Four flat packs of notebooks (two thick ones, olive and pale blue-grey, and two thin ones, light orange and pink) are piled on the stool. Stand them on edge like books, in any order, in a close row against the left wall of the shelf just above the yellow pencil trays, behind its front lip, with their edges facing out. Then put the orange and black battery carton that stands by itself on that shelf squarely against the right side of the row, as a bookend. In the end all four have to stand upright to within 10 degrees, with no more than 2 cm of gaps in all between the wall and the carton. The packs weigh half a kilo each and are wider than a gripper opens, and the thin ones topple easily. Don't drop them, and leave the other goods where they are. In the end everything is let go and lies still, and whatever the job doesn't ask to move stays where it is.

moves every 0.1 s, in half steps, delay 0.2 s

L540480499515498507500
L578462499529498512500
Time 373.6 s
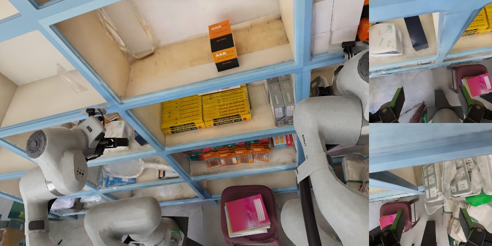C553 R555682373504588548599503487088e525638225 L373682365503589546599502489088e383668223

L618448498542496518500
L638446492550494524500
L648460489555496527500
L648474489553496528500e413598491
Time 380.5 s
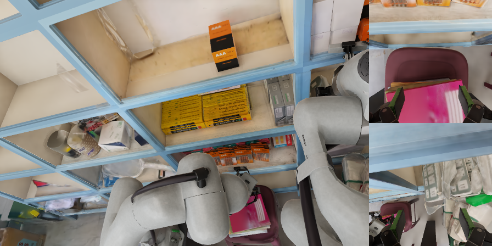C553 R555682373504588548599503487088e525638225 L464821354501595533600499500088e457663302

L500566526506504499500
L504560518
L501552514
L501546510
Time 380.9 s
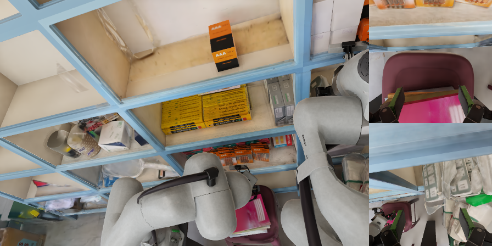C553 R555682373504588548599503487088e525638225 L464828358500594533600500499088e460670305

L503536508e510550479
L503534506e510548475
L503532510
L501532516506502499500
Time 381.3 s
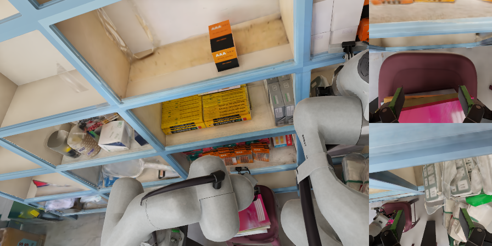C553 R555682373504588548599503487088e525638225 L464833358500595532600500499088e461675304

L501532514506504499500
L499528516504504500500
L499522516
L499518516e504534482
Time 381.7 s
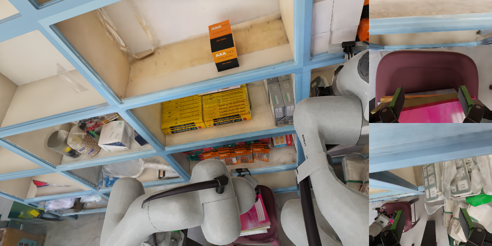C553 R555682373504588548599503487088e525638225 L464835357500595532600500499088e461678303

L499516516e504530482
L500514520506502499500
L502514520508502499500
L501514514506502499500
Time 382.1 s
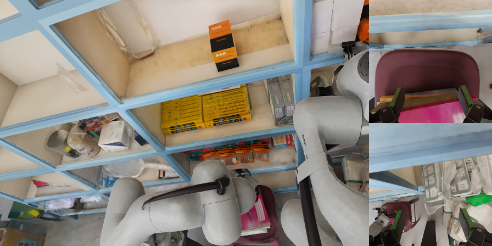C553 R555682373504588548599503487088e525638225 L464836357500595532600500499088e462679302

L501512508
L501506506
L500500504
L500496502
